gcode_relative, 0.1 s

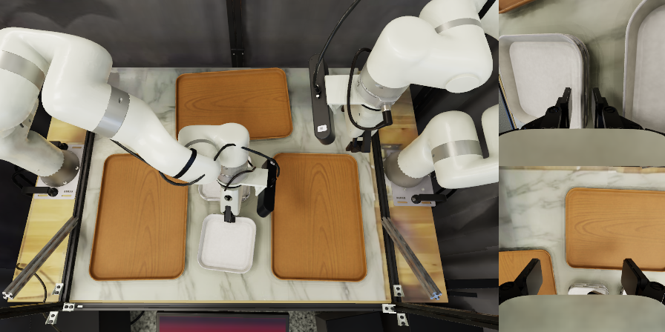R -5 -281 295, 2 -1 -100, -100 -2 -2, 89. L -149 -3 44, -42 5 -91, 90 -10 -42, 24. Camera -328 -59 954, 34 0 -94, 1 -100 0

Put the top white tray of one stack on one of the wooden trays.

T2 G91 G1 X0.0 Y0.0 Z0.0 A0.0 B0.0 C0.0 S20.1
